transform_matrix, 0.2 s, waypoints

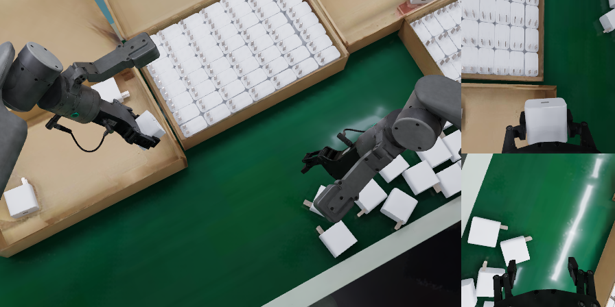R 344 -155 137, -6 39 -92, 70 67 24, 70. L 481 143 150, -6 -50 -86, -87 -40 30, 50. Camera 124 46 1097, 29 -5 -96, -16 -99 0
right matrix: -0.708 0.703 -0.060 0.344 0.632 0.669 0.391 -0.155 0.315 0.239 -0.919 0.137; gripper: 0.070
left matrix: 0.492 -0.868 -0.062 0.481 -0.766 -0.398 -0.505 0.143 0.414 0.296 -0.861 0.150; gripper: 0.050

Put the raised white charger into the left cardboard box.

right matrix: -0.772 0.634 -0.045 0.337 0.618 0.766 0.175 -0.168 0.146 0.107 -0.984 0.116
left matrix: 0.389 -0.921 0.002 0.494 -0.871 -0.368 -0.325 0.149 0.300 0.124 -0.946 0.126; gripper: 0.009
